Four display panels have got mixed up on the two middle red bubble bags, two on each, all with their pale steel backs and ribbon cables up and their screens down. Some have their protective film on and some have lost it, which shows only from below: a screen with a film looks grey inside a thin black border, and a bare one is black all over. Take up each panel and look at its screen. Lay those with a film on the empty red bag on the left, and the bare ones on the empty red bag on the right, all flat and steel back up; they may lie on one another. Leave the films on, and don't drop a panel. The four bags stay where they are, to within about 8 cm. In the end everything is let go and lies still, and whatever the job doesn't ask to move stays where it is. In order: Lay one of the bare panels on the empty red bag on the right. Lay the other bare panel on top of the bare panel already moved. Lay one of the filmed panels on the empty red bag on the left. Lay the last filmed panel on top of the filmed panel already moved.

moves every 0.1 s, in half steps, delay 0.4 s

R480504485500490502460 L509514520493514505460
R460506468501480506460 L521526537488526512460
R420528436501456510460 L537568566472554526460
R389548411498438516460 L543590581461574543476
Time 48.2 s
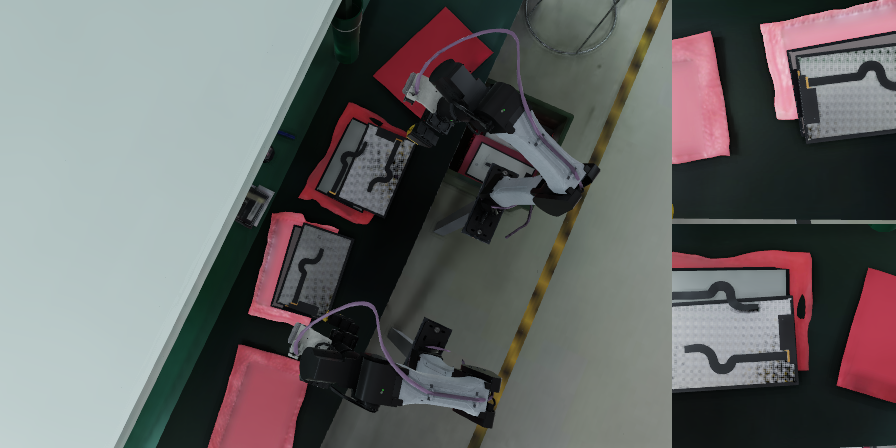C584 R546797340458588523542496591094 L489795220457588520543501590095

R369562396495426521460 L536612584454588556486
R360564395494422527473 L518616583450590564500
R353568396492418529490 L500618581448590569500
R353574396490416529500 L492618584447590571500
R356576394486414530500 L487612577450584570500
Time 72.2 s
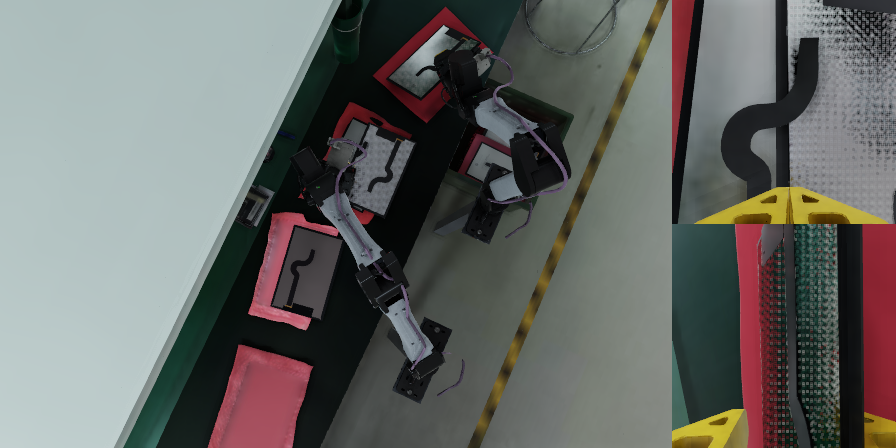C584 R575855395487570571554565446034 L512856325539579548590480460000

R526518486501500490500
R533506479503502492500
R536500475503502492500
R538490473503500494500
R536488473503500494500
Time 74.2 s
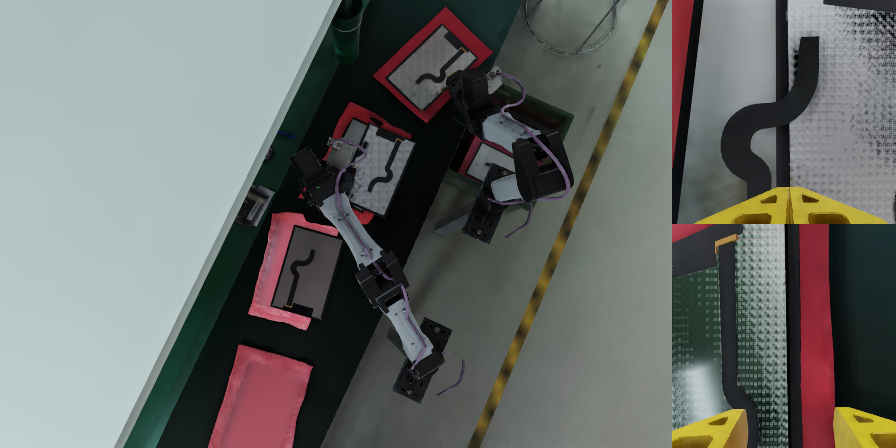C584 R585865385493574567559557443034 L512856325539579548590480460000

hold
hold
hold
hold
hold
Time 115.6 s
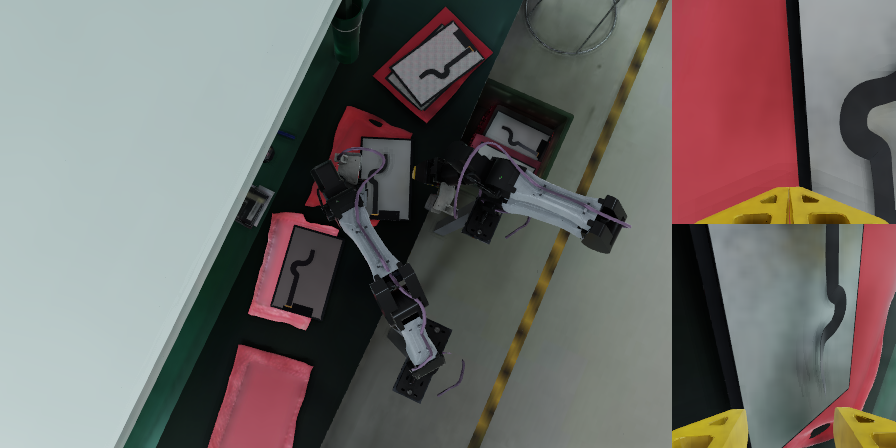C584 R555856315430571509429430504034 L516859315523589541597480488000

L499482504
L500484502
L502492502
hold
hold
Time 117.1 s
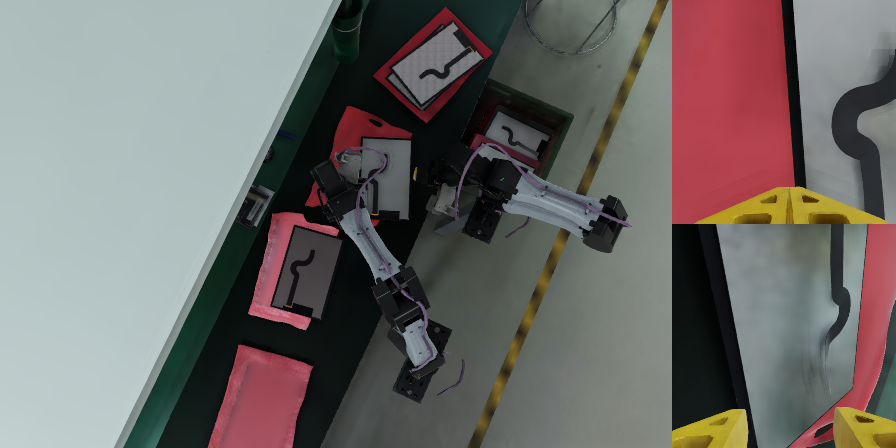C584 R555857314431571509429430505034 L516856315522588542598481488000

hold
hold
L498504500
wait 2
R498516502500496500500 L506518501496498501500
R493530503500494500500 L510532501494496501500
R492542503502492500500 L510544499490494501500
R485540504501490504500 L514556498488494500500
R481530505503488508500 L513560496486494502500
R479522507505490511500 L509564491484494502500
R475512506506490511500 L506566489484494502500
R471504506506492511500 L504564488484494502500
R469498508505494511500 L502560488486496502500
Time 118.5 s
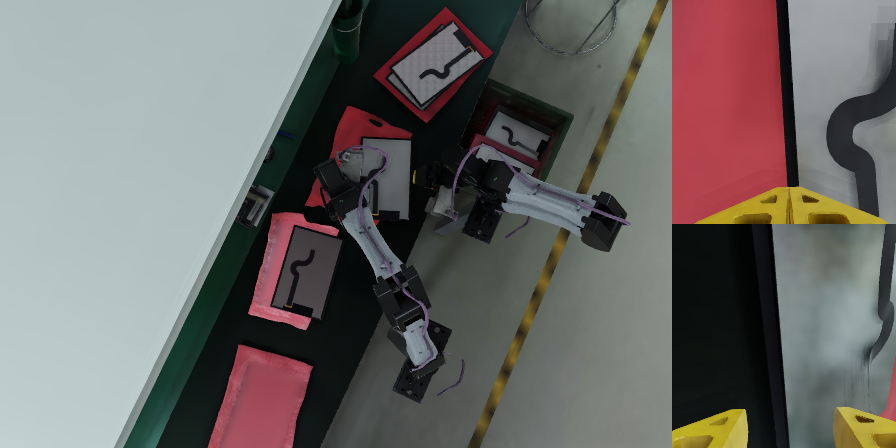C584 R556866314433574506426433505034 L518857316522588543598481490000

R469496506505494509500 L501558490488496502500
R471494504505496509500 L502552488490498503500
R473496502503496507500 L502548488490498501500
R477494505 L502542488490498501500
R479492507 L499540490490498501500
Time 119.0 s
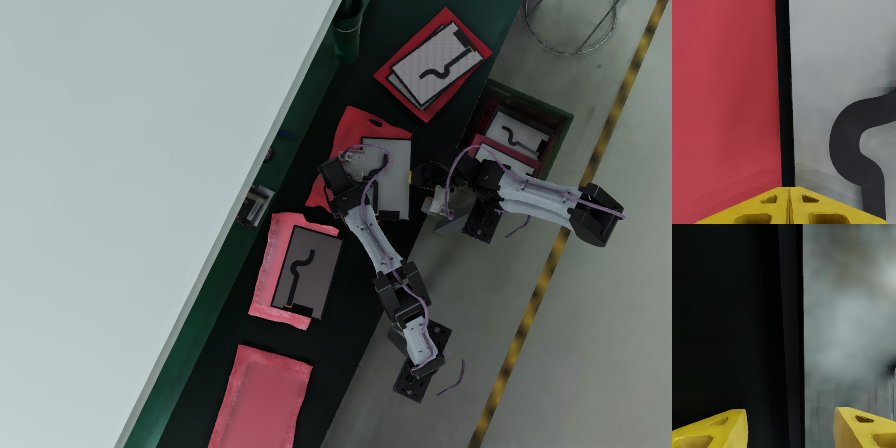C584 R554870315432573505427432503034 L519862317521589541598481492000

R477482507501502504500 L502540488490498501500
R475476506501502506500 L502540488488498500500
R475462508503504510500 L502536488490498501500
R472448510504504517500 L501524490492500501500
R474436512504504527500 L501514492
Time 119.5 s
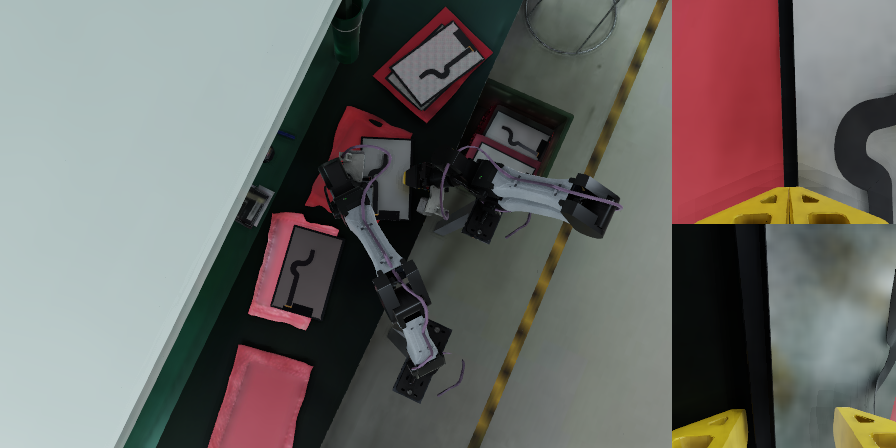C584 R550870314430572504428430500034 L519863317520589541598481492000

R476428511503502535500 L501514492
R468414512503500537494 L501514492
R460408508503498537494 L503514492
R463422507502498529500 L505514491
R456422508504498531495 L505514491
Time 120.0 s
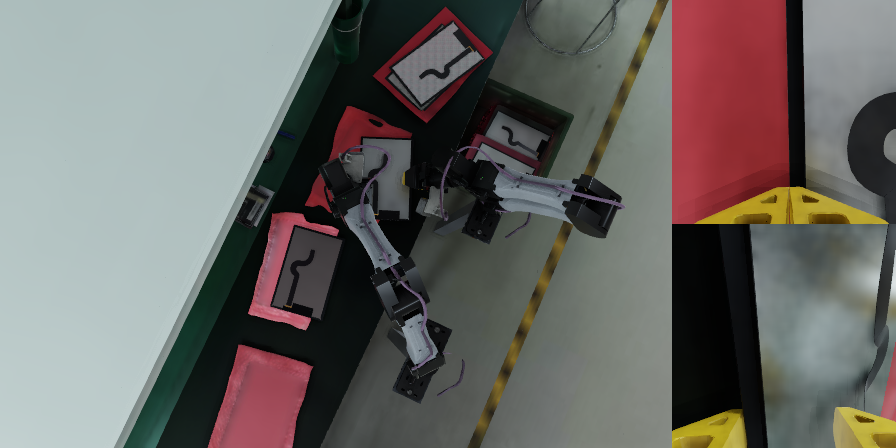C584 R549868314428570505430428501034 L519866316520590539598481493000

R452416509505496535495 L505514491494500499500
R440422510505496535491 L505514491494500499500
R432428510507496533493 L505514491494500499500
R432430512507496533495 L506514489494500497500
R433432515509498534493 L508514489494502497500
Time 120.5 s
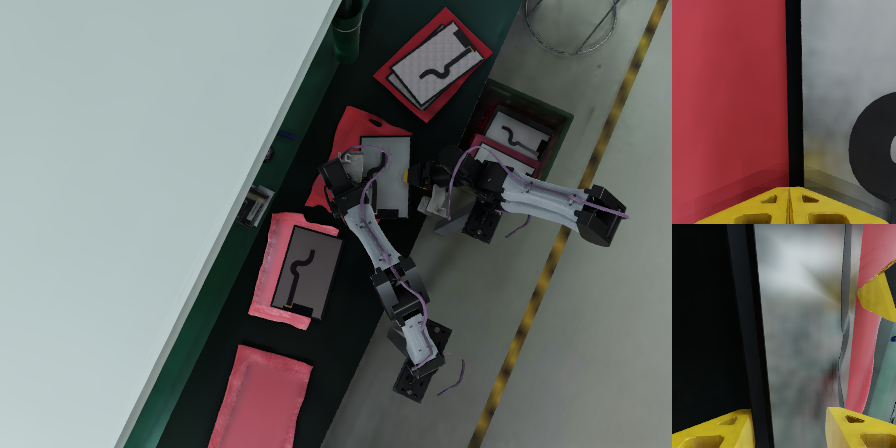C584 R549863314423563506437423502027 L518866317519590539598482494000

R439436517509500534493 L508514489494502497500
R441440518510498532500 L508514489494502497500
R449442519510500530500 L510514489492502497500
R461448517510500526495 L510514487492502497500
R472452512509500523500 L510514487492502497500
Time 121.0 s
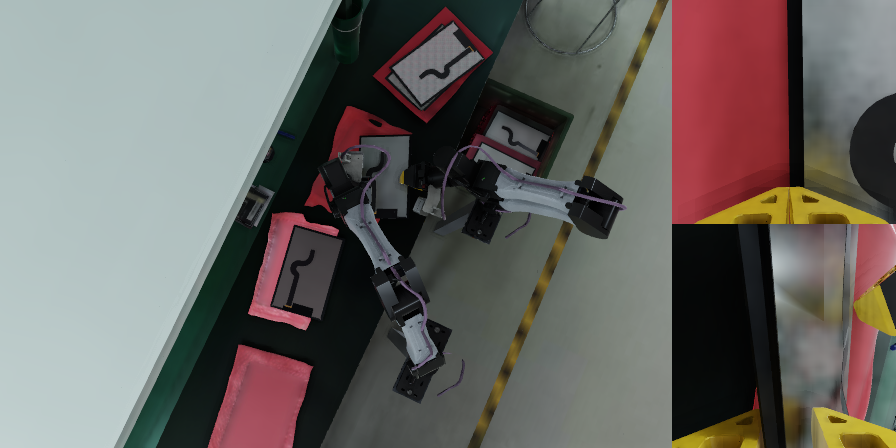C584 R545863313422562504438422503015 L518866317518590540598483494000

R478462511507500521488 L512514488493502495500
R486478510504502515491 L512516486493502495500
R495494509503502507500 L514516486493502495500
R499502506 L514516486493502495500
R499502506 L512516486493502495500
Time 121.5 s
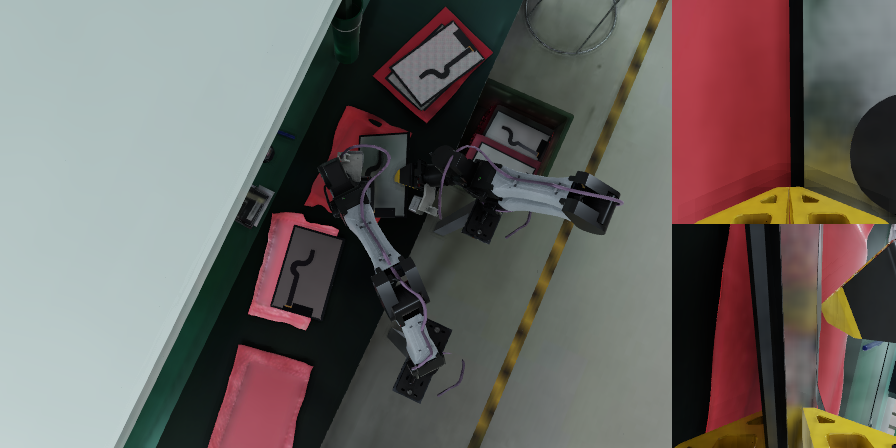C584 R540859314417555504445417500007 L517866317517590540598484494000

R499502506 L512514486493502495500
R499500506 L512514486493502495500
R499500506 L512514488493502495500
R499500506 L512514488493502495500
R499500506 L512512490495502495500
R499500504 L500492484497500495500
R501500504 L489472478499500496500
R503492505 L471448447515498494500
R507486505 L457422417531494494500
R507466505 L446404399538476485500
R507448505 L433384418549462483500
R501418508494508501499 L417352444570444478540
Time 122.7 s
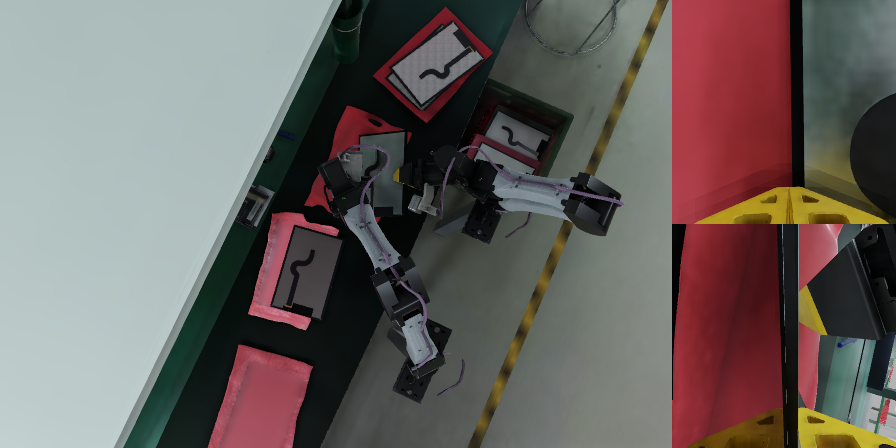C584 R539857315414551505449414499003 L517866317518590541598483494000

R492390511489514506498 L411328447587430474540
R477368519460544525498 L410310435595424469529
R470360524432572541498 L413298429599422470505
R457366532409590554499 L441288433603430472500
R448366541398600564499 L468280431605436475500
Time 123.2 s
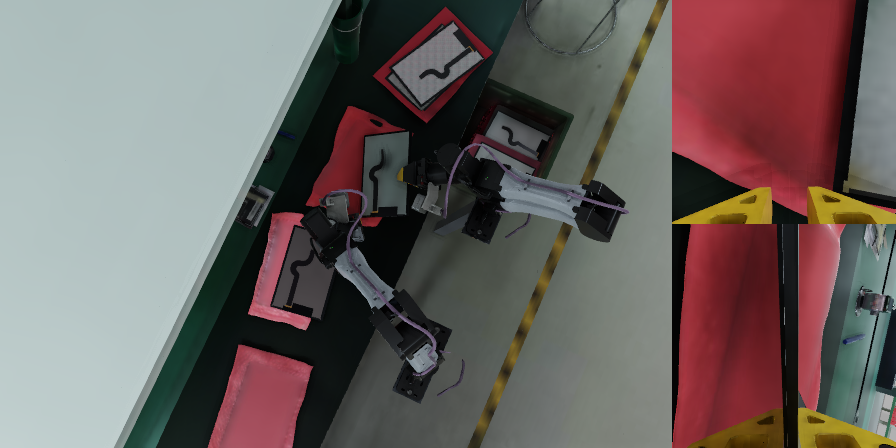C584 R542853314416554505446416502002 L511861291524581554592464514026

R431364557400600575498 L510284457604446481500
R422362566407596584498 L537288479599452486500
R431368561430580581498 L538312503583466498500
R442370550448562577498 L526334514570472506500
R459376534471540564498 L492360511553478514500
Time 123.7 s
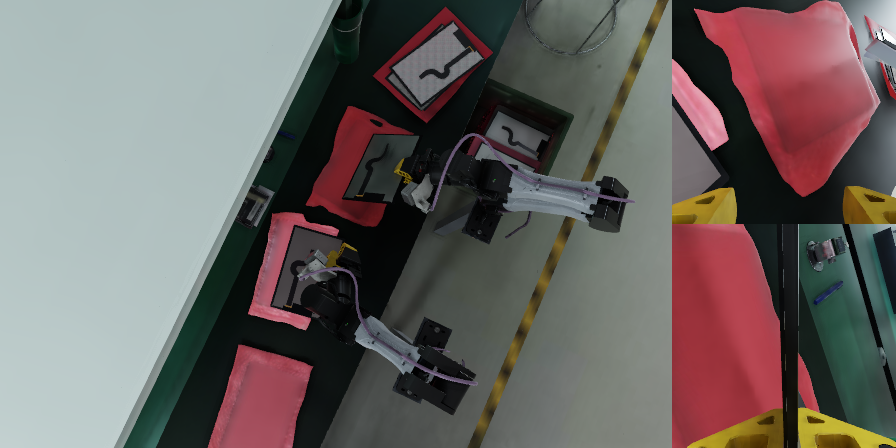C584 R536838316414548520469422555002 L503841269501545589559427536043

R470388526484524552498 L479386503540480518500
R475396517496514544498 L474398498531484523500
R476400511501510538498 L478408497527488526500
R476404511503508537498 L482412497524490528500
R477408509503506535498 L484414498524492530500
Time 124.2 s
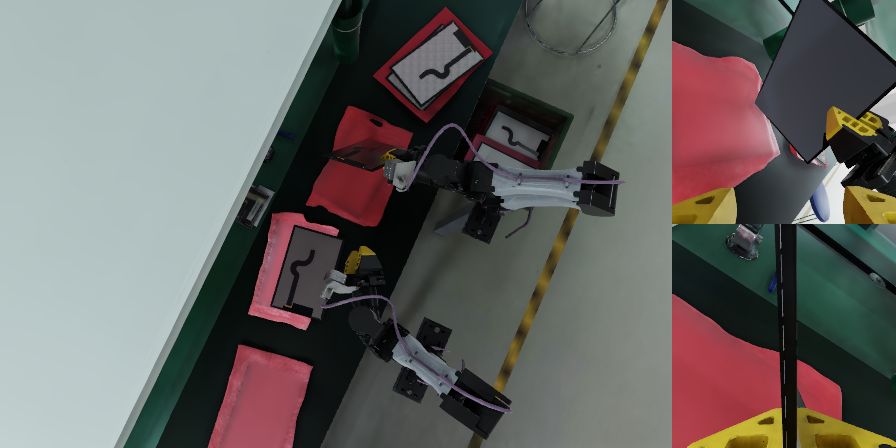C584 R528834323417541538512447584002 L513826268489517598540411520043

R479416507504504531498 L486422498520494527500
R487438504505502523498 L488440498517496523500
R494464501504500515498 L492456501512498516500
R498484500501500506498 L494470501506498511500
L494480501503500507500
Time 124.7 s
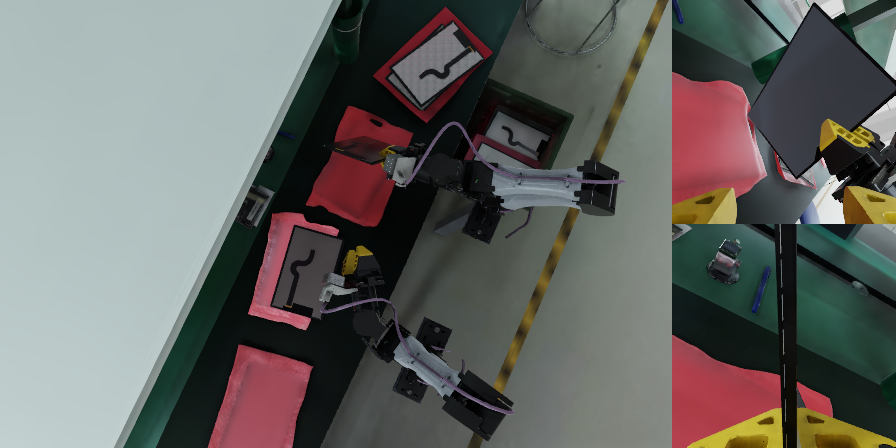C584 R526827324416534542521450584002 L511821267484510598542411516043

L496492499
R500504498
R500504498 L500506500
R500504500 L502506500
L502506500
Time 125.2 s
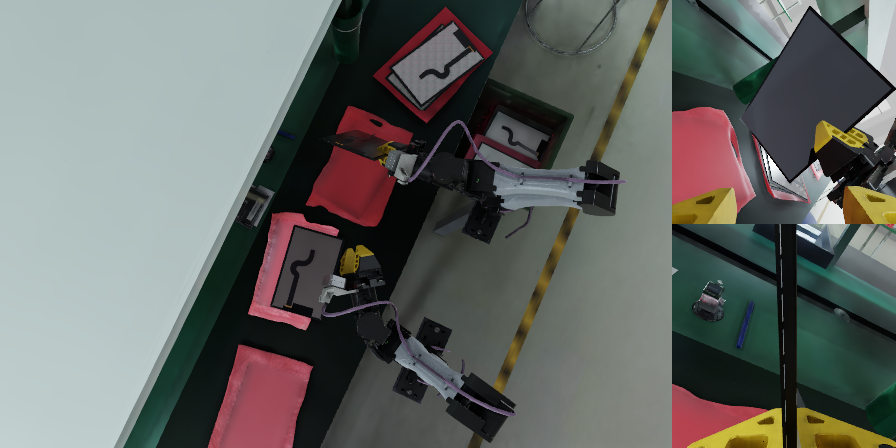C584 R524821325413526543527451583002 L510814267482502598549413511043

R502504500 L502506500
L500506500
L500506500
L500506500
L502506500
L502504500
hold
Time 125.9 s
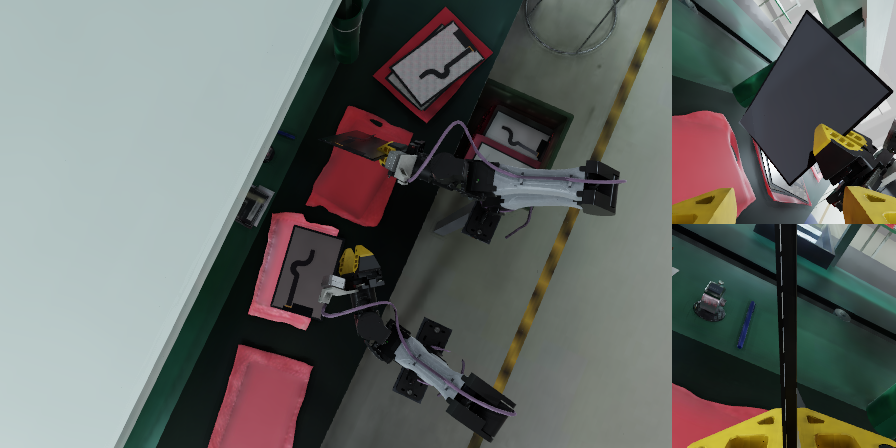C584 R524821324413526543526451583002 L510813267482502598550414511043

hold
hold
hold
R497500493508488499498 L492502499503504494500
R496500487514478498498 L482504497504510488500
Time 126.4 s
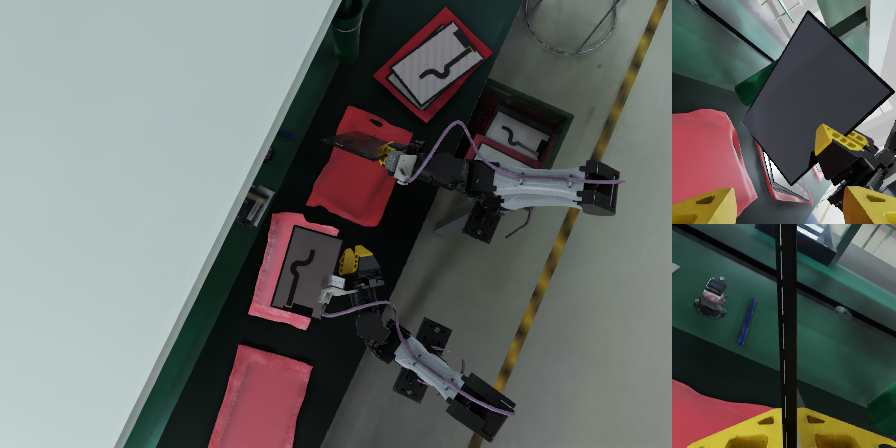C584 R524821324414527543526451583002 L510814267482503598549414512043

R490500470535450497498 L464504497505518477500
R486502454551428497498 L456498498507528469500
R479508436566408503498 L455492502509534465500
R475516420574394507498 L463492505509538463500
R473518407579386515498 L470494512507542463500
R476512402579382524498 L473496518506542460500
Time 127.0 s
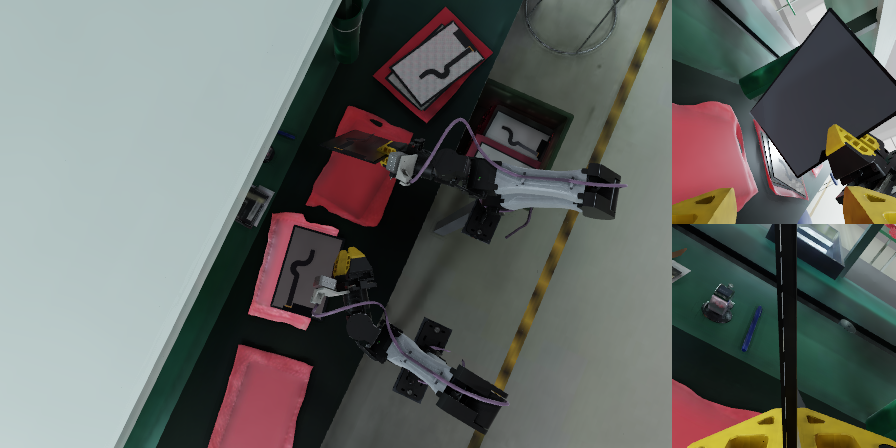C584 R524820324410524535517445582002 L505817266485505599541410511043

R482502398579382538498 L481498532502540460500
R488492399576382549498 L492500541498538459500
R490478404572386563498 L507500537497532465500
R493472410566388572498 L516502533496526469500
R503478422553406566498 L519508521495518477500
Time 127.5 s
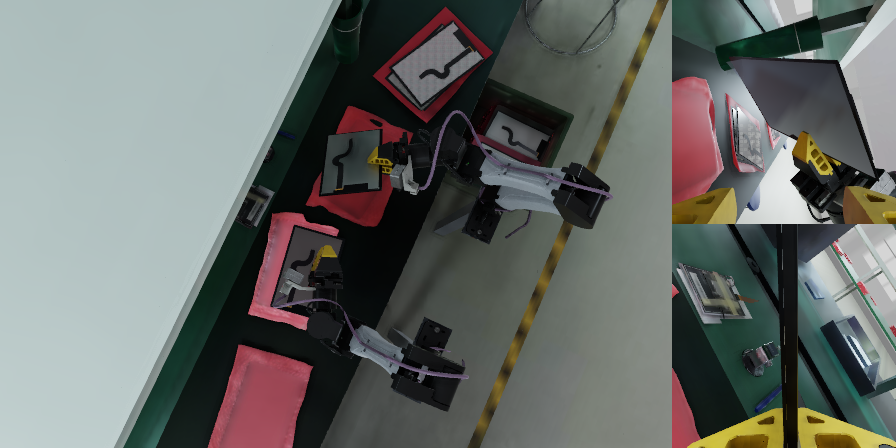C584 R519823316402517489479418554002 L492818269506503600520402501043

R513490435540422556498 L514508512496510485500
R508498432525448538498 L513506520497506490500
R492508426515466520498 L513508534497504492500
R484514431507480507498 L514508540497504492487
R479518447502490500498 L510510542497500492487
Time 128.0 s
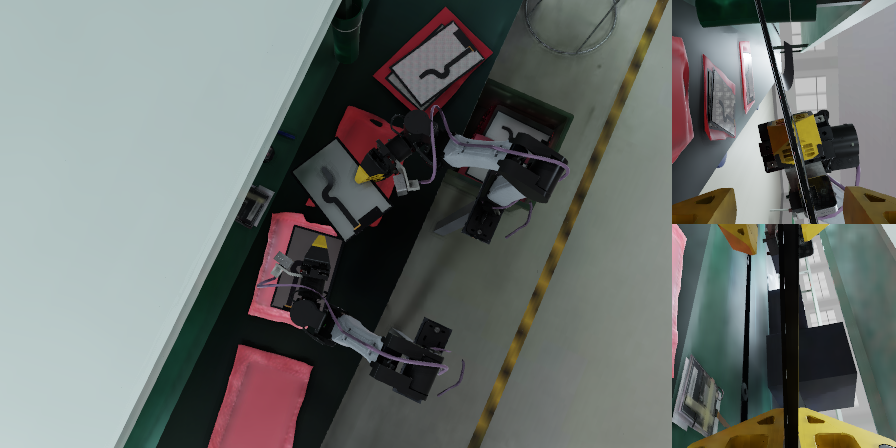C584 R513821304422502437490401509002 L490818274521501598504400500043

R483526475 L500512528497496492462
R489530492497502492498 L495514518497496492469
R495520495 L498522512495496489488
R499514494 L503526510495498493500
R497514493 L503526510495498493500
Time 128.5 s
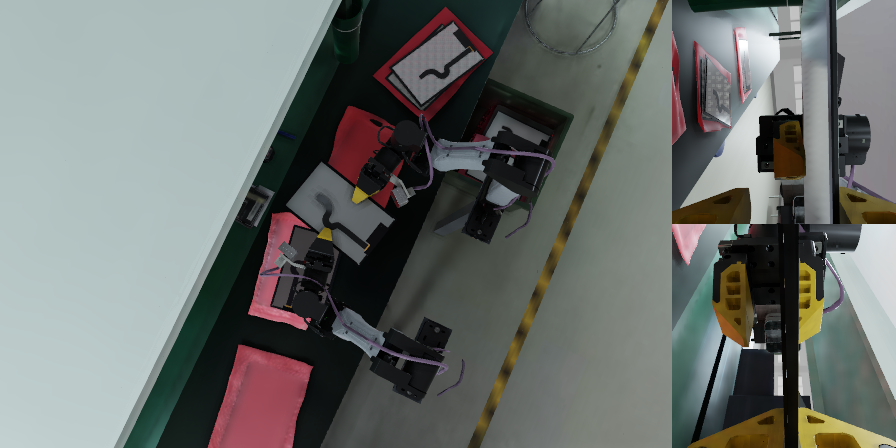C584 R511819292437498422505400499002 L493816279526501597504400499022

R497514493499502494498 L503526510497498493500
R499514494 L503526510497498493498
R499512494 L503522510497498495498
R499508494 L503518508
R499506494 L503516508
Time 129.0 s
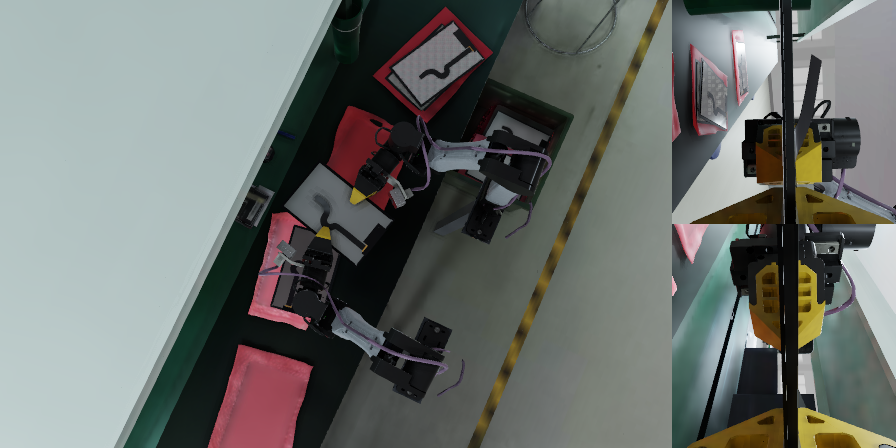C584 R511820292437498423504400499002 L493815280525500597502400500003

R499506494 L503516508
R499506494 L503516508
R499506494 L503516508
R499506494 L503516508
R499506494 L503516508
R499506494 L503516508
R499506494500500498530 L503516508
R499506494500500498530 L503516508
R501508494498500498521 L505514509
R506514503497500493500 L502500498
R508512501 L503498496
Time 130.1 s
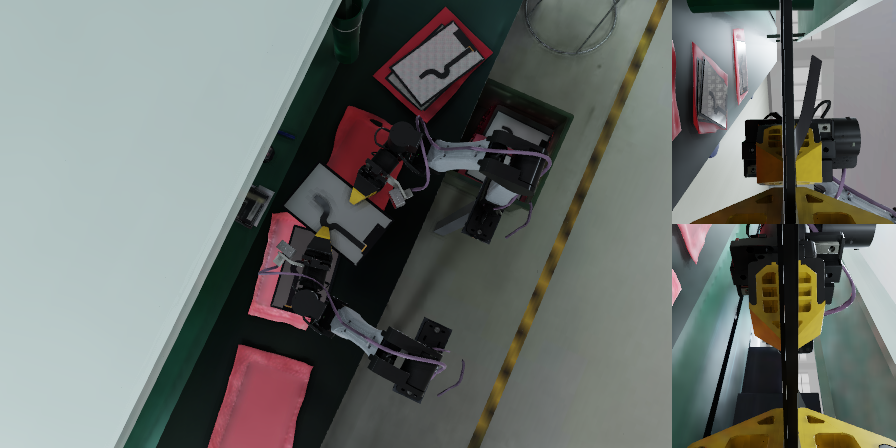C584 R510821292436499423503400499006 L492817280525500597501400500003

R508512501 L503498496
R506512501 L503496496
R516510514 L498494488
R526508528 L495492479
R549506554 L480492445500496502498
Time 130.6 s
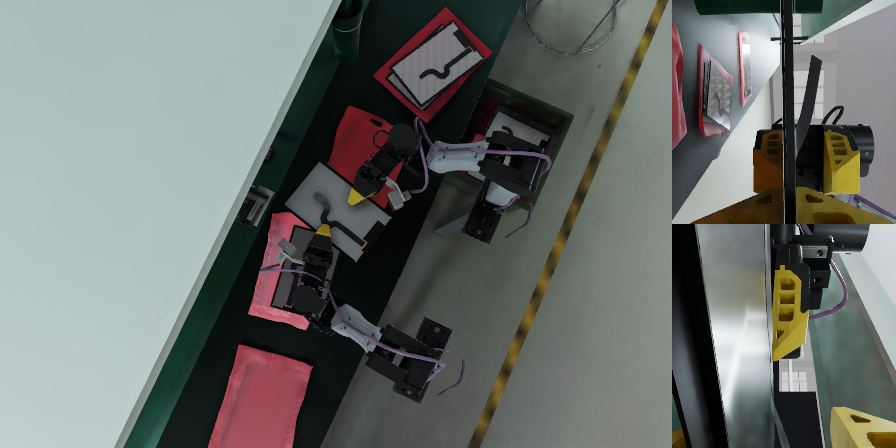C584 R509821291436499423504400499031 L493819281524502597500400502003

R564502574 L464488414499490504498
R553498552 L448486373495464509498
R536494519502494502500 L444482353488442516498
R520500491500490498500 L450480343481428519498
R512506488498492498500 L446484345477420519498
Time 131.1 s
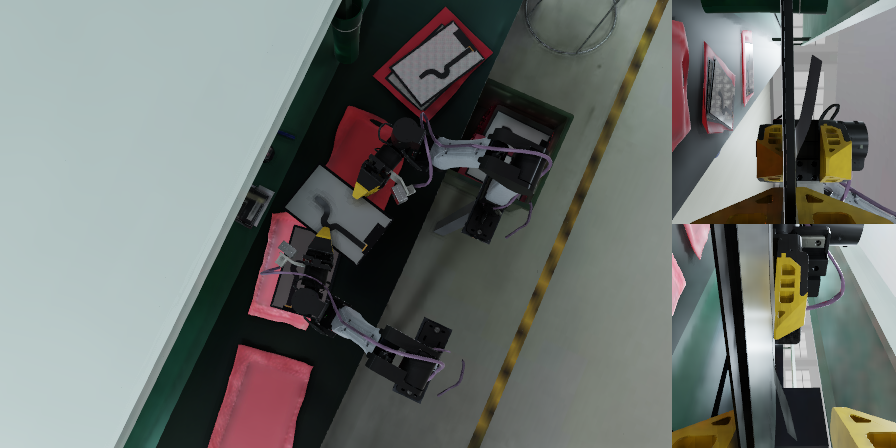C584 R513822297435499424502400499032 L491821278523503597498400503003

R507506491497496495500 L442500342474416510498
R505506493497496495500 L442514342471414502498
R484512482491496477468 L442516338472414498498
R466512473488496460468 L445512336472414498498
R424520451483498425488 L445512333473414494498
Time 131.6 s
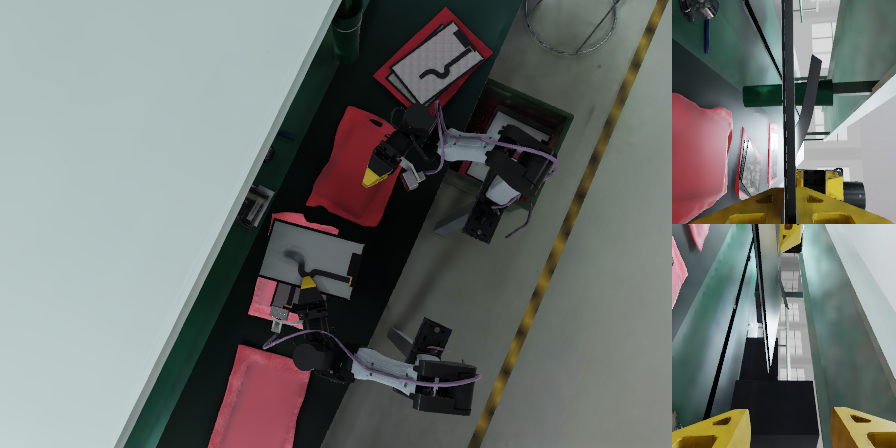C584 R518821303435499424505400498032 L480819247478512597503401513003

R394534438481502396500 L448512331473412492498
R379568428478512370500 L448510329475412490498
R375606425480520348500 L446506327475410490498
R387630429483534338500 L445502322477410491498
R396630437489542341500 L439496318479408493498
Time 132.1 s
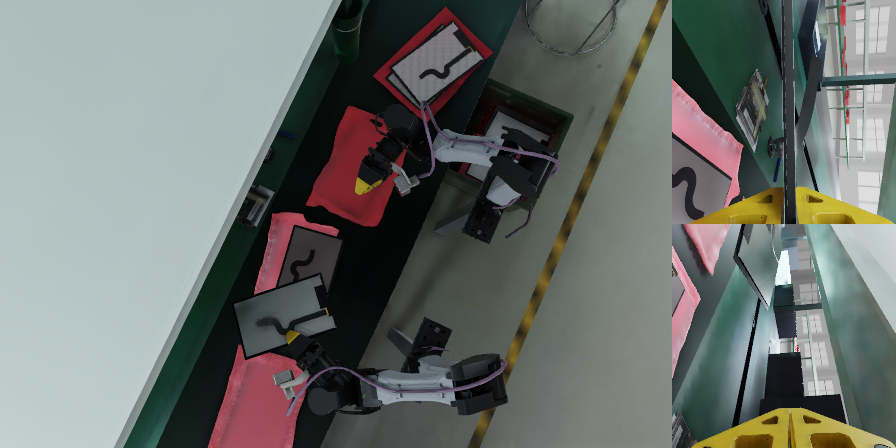C584 R512819296440505420488401503000 L470824214430529565487405529003

R405630444496554348500 L437502317483408491498
R408632448501562353500 L439506319483406493498
R425640459506570361500 L448502357488428502498
R440646467511574370500 L455494390490450513498
R470626486511566395500 L462486428493472523498
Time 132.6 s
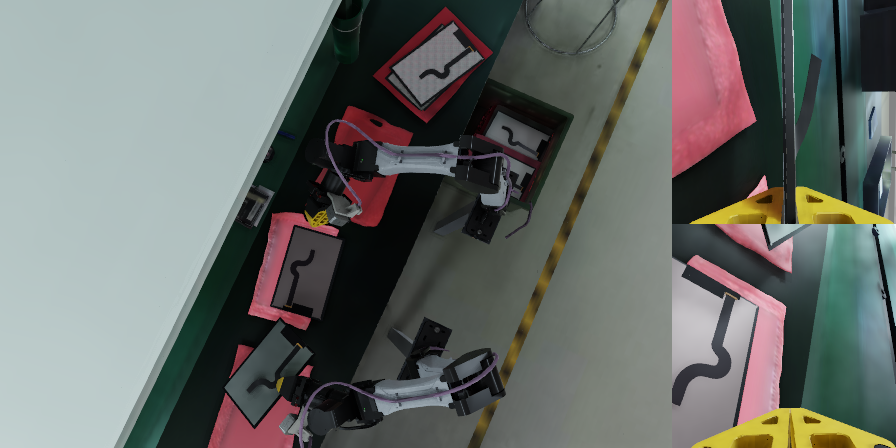C584 R485832278454541422421440515000 L463835183415550515455415528003

R490602499512554419500 L467492449495480523498
R508564511510538447500 L475502462495484520498
R508532515507524469500 L484512471497488518498
R504516513505514482500 L488514474500490514498
R501512508501508490500 L491520478501490510498
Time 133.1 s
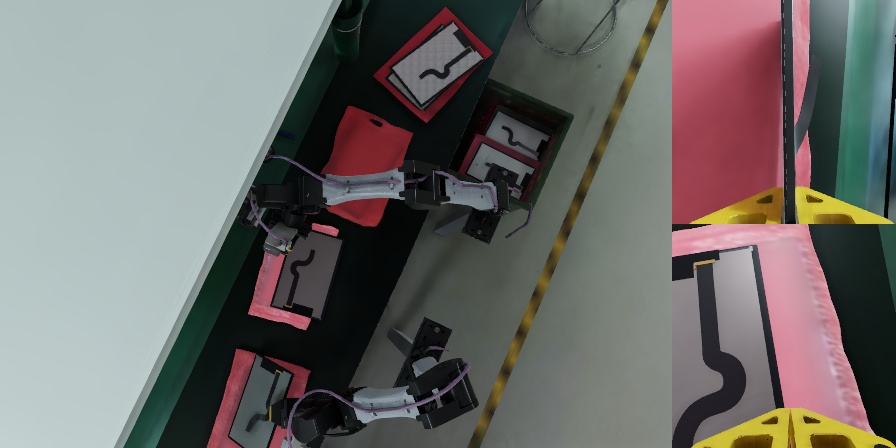C584 R468854267470572437410502544000 L458845165420558485440422518003

R497512506501504494500 L493512481501490504516
R499514504501502494500 L494506483501490496516
R497514504 L501512482500490488524
R499512504 L502514484498494486513
R502506502 L505520480495494481511
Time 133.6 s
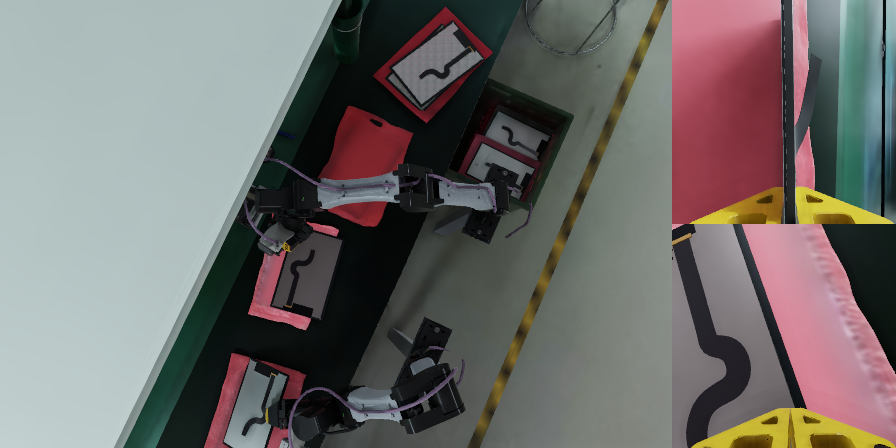C584 R469858268475578443418514555000 L456849163417552482445419519004

L505526482492496475505
L507534483490496472500
L509534483490498472500
L506532487490498472500
L506526487492498475500
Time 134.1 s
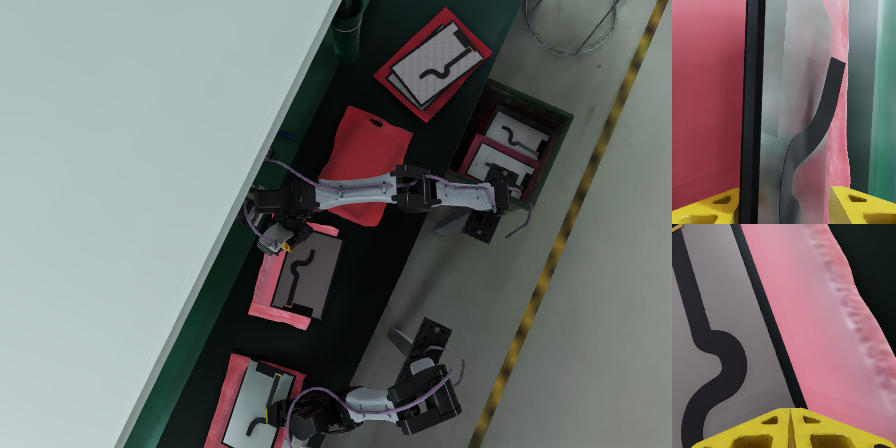C584 R469860268477579443419517556000 L459854161423561479436425518032

L506512487492498483500
L516506484495498491500
L529504482497496493500
L541504480499496494500
L552500477499496496500
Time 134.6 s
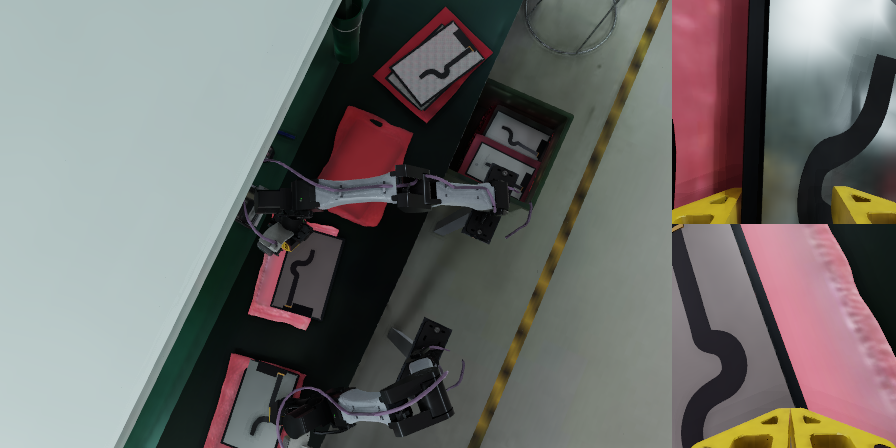C584 R469860268477579443419517556000 L461862160435572475424439522033

L558500478501496494500
L540500486
L521498495
L506496499
L504496501
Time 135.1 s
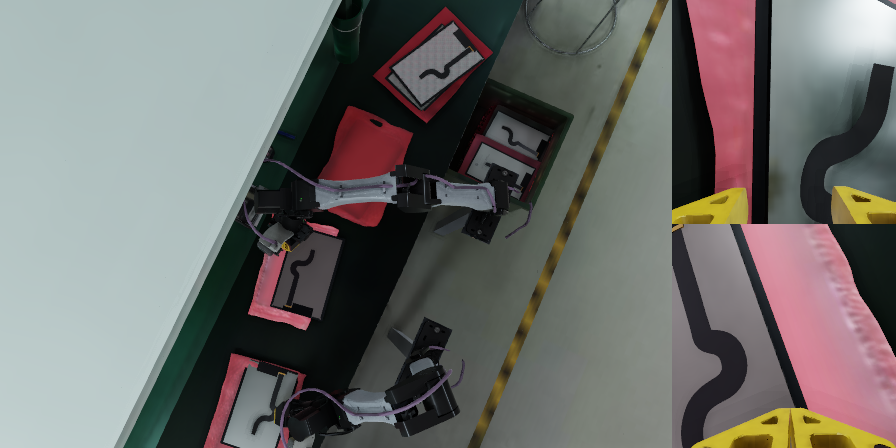C584 R469860268477579443419517556000 L466862158436572473423441523033

L502494498
L502494498
L502494498
L500494498
hold
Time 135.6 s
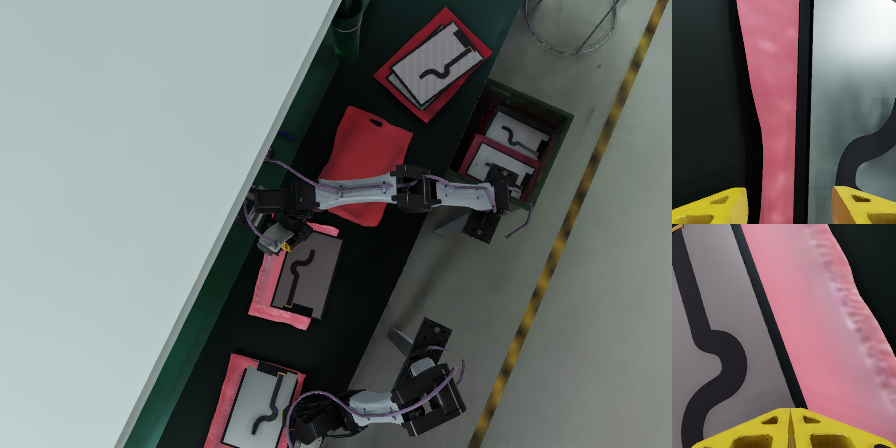C584 R469860268477579443419517556000 L469862157438574473421443523033

hold
hold
L503482508
L505464519
L517434551479530493500
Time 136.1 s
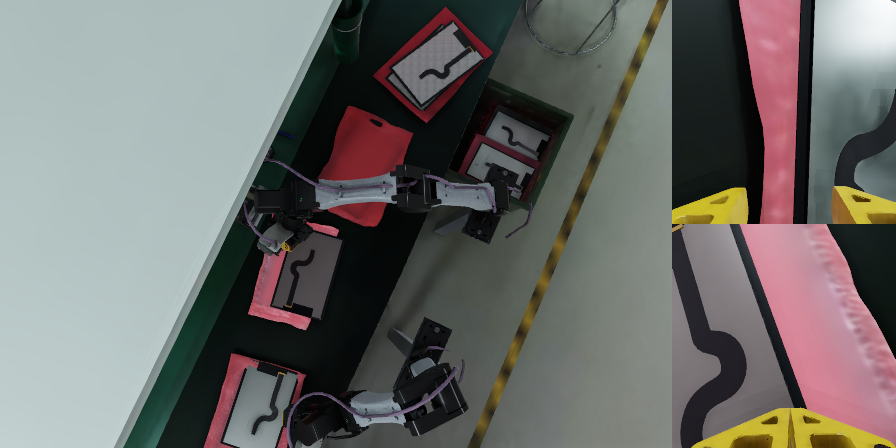C584 R469860268477579443419516556000 L470862157438574474422442523033

L525416578456562484500
L537420606435592474500
L548438616422608467500
L557466623412614463500
L561482626406616464500
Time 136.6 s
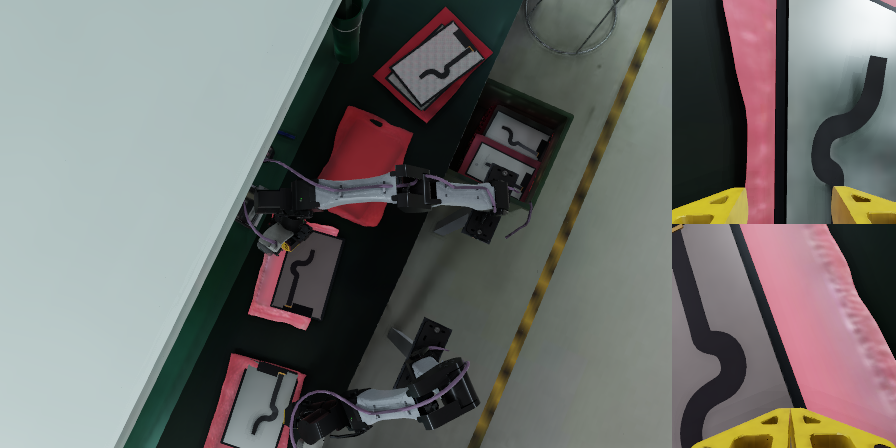C584 R469860268477579443419516556000 L471854162436572475424442530033

L562494628401618470500
L563502624398616475500
L564516620398614481500
L562524614397612487500
L559534610396612493500
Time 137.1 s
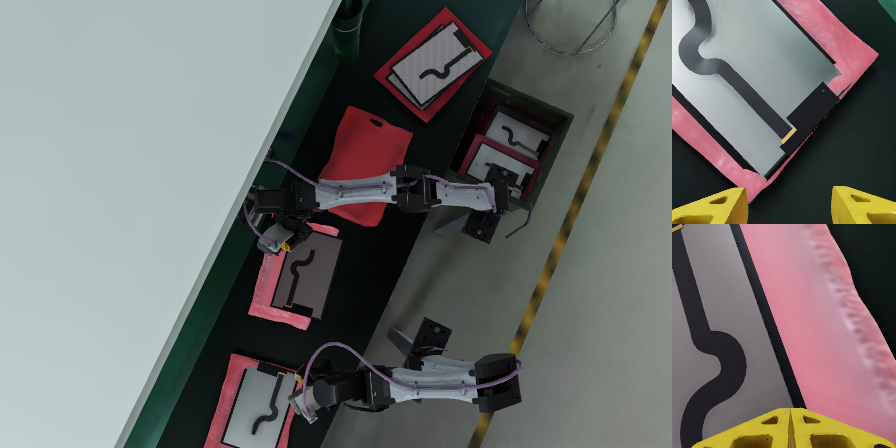C584 R469860268477579443419516556000 L478839191429570490465478591033

L553534609397610501500
L549538608398610508500
L545544608399610514500
L538548602406606519500
L530548601414604524500
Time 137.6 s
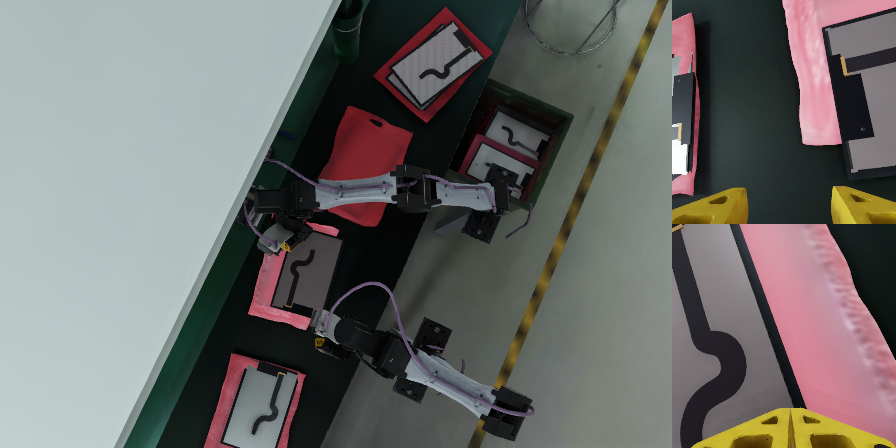C584 R469860268477579443419516556000 L492842223432573506543533584033

L515538579434582525500
L506528557452562523500
L495510532473536518500
L491500517486518514500
L492498511493508509500
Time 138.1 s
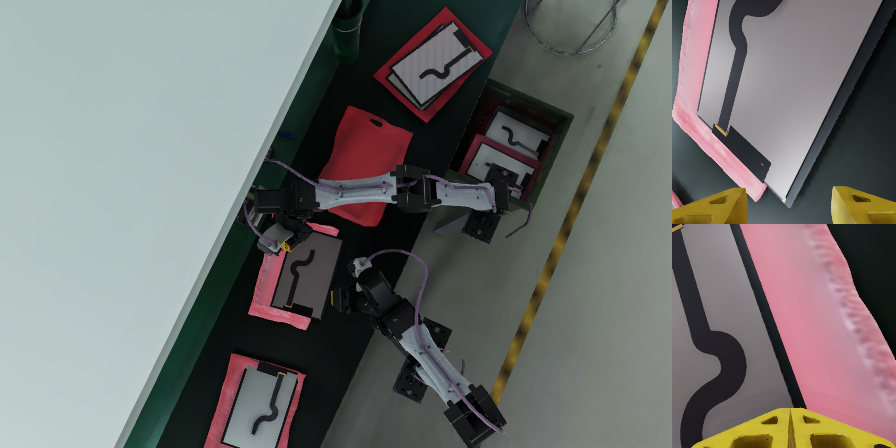C584 R469860268477579443419516556000 L506854245436576514577564505033

L495502507495504507500
L497502506495502505500
L497504506497502506500
L497504504
hold
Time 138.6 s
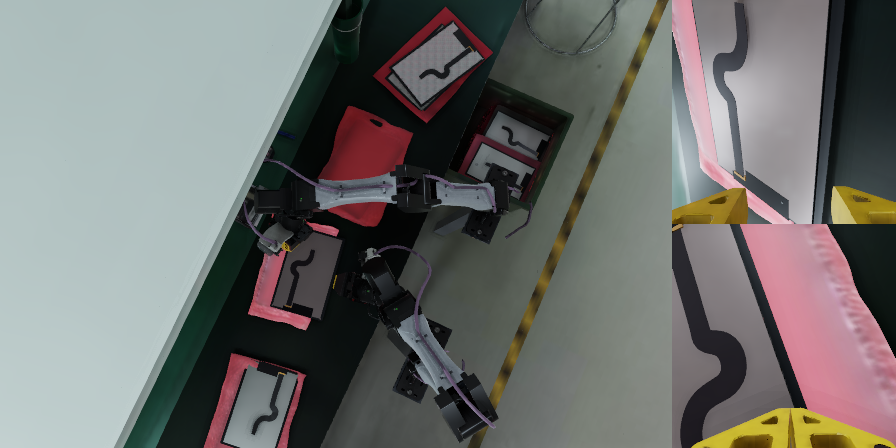C584 R469860268477579443419516556000 L506856249435574517571567480033

hold
hold
hold
hold
hold
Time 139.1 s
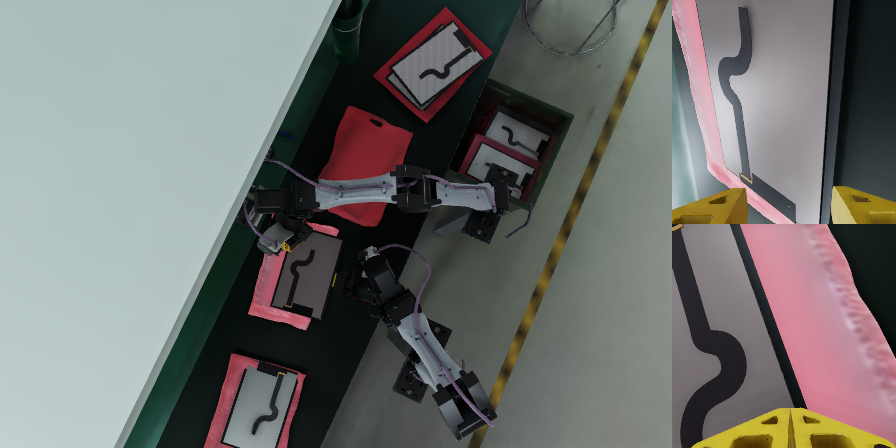C584 R469860268477579443419516556000 L506856249433572517569569479033

hold
R498512498502502498500 L496516501
R497524495505502497500 L490532503
R497536495507502497500 L485544504500502498500
R497546495509502495500 L481544507
R497554493509502493500 L478534511506502501500
R499560492509502491500 L480528515508504501500
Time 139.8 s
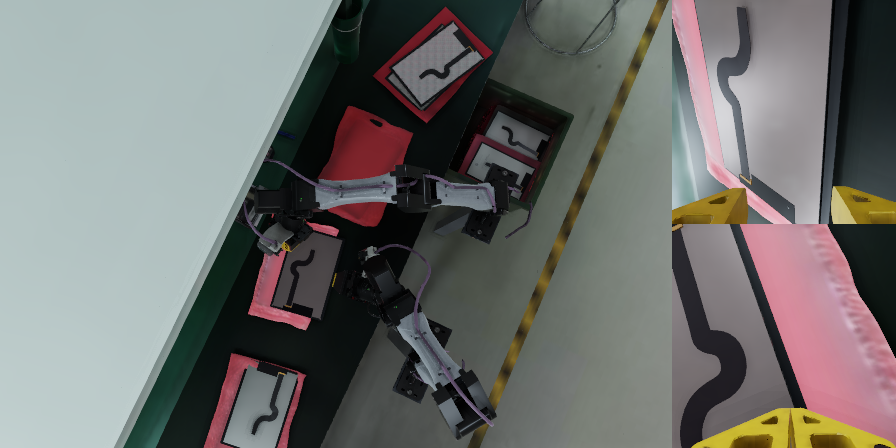C584 R469860268477579443419516556000 L506858249433572516569569478034

R499564494509502491500 L481520518508504501500
R499568496509502491500 L479514517508502499500
R500570498507502491500 L477508517508502499500
R500568500507502491500 L478506515508502499500
R502562500505502491500 L480500515508502499500
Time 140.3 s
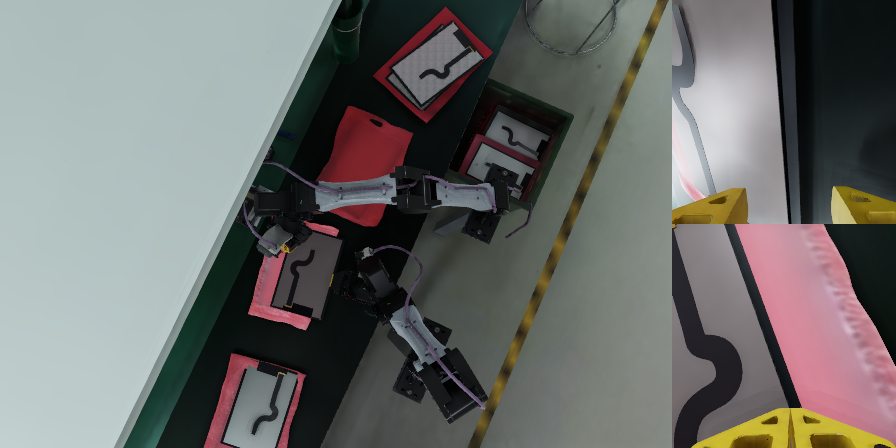C584 R468861267476580445419515556000 L504868249434573514569568475034

R504560499505502491500 L482500514506502499500
R504556499505502491500 L484498512
R504554499505502491500 L482496512
R504552499505502491500 L478488511502502498500
R505552497505500491500 L474480512504502501500
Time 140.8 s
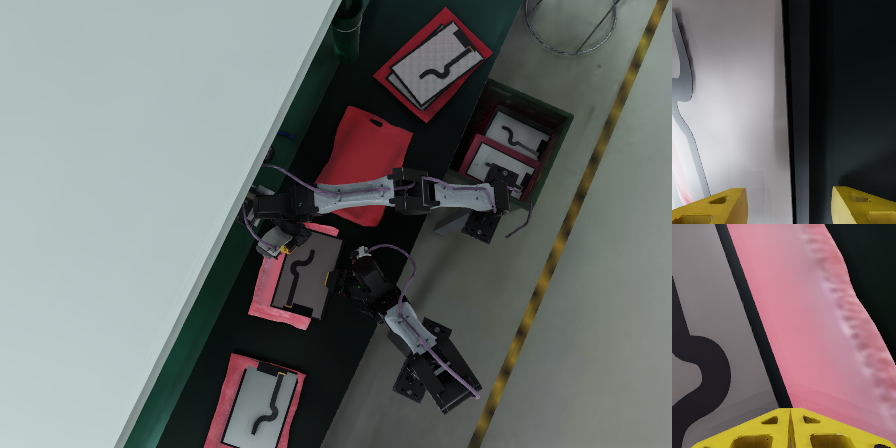C584 R467864267476581446419514557000 L500870250433572516568569476034

R506546499503500490500 L476468515505502505500
R504528499503500494500 L478456515508502511500
R502514500 L479442517511500520500
R500514500 L477426517516500531500
R502514500 L475416517520498541494
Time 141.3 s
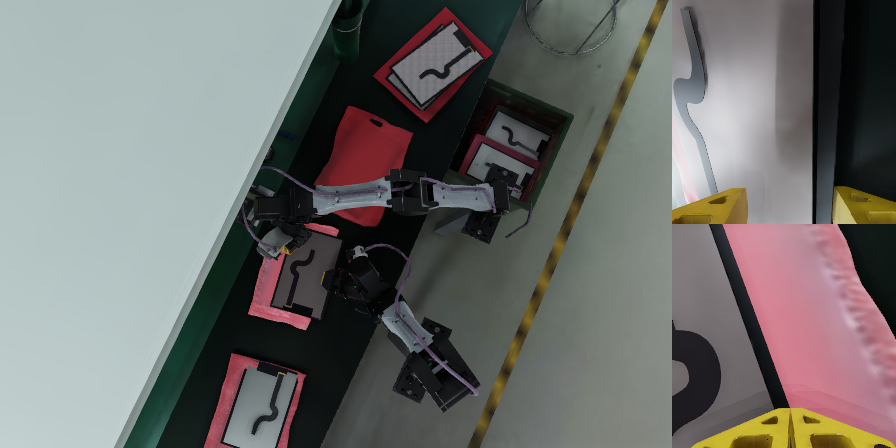C584 R468868267478582447419515557000 L498869250432572516568569476034

R504514501 L473414516523498550494
R506514501 L467418519521498548492
R506514499 L461416521522496544495
R506514499 L450426525521496533491
R506512499 L445438529522496527493
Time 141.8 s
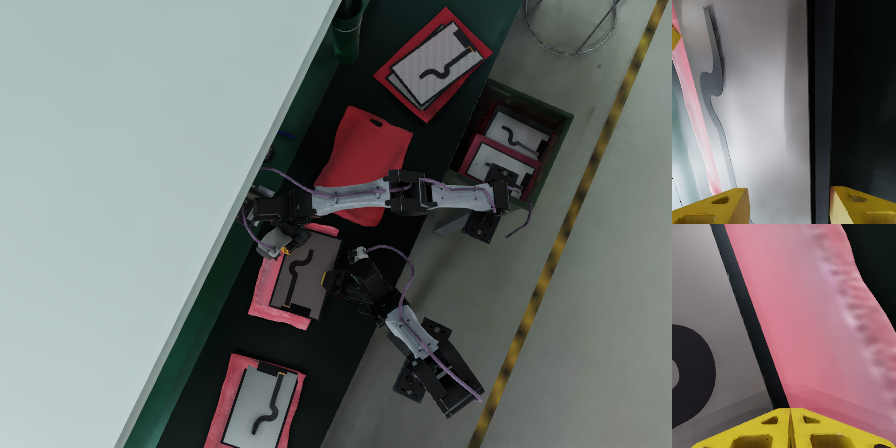C584 R467869267478582448419515557000 L498865250427566518561575475030

R508514499 L451450529521498521500
R510514499501500494500 L454460528520498517493
R512514500501500494500 L460462527518498515493
R512514500501500494500 L460466529518498513500
R512514500501500494500 L464464527518500513500
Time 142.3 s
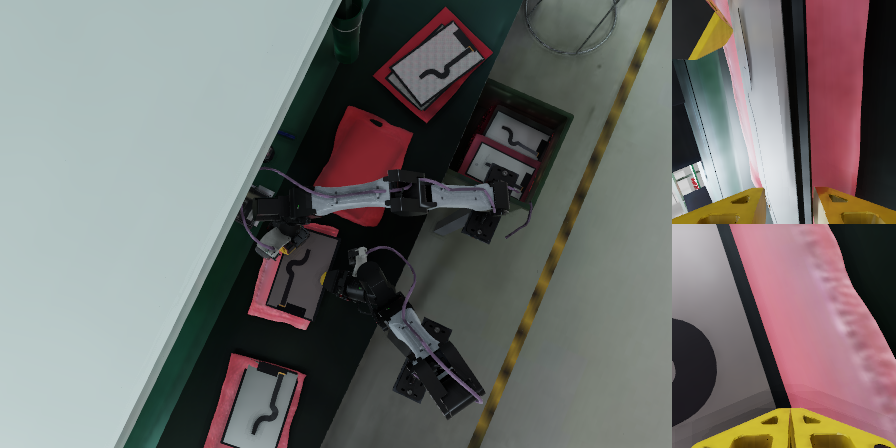C584 R466868267476582448419513558000 L494862251418554520550584476019

R512514500501500492500 L472464526519500511500
R512514500501500492500 L480464523519500511500
R512514500501500494500 L485468522517500510488
R512512500501500494500 L485472522517500510488
R514514500501500492500 L489480519513502508493
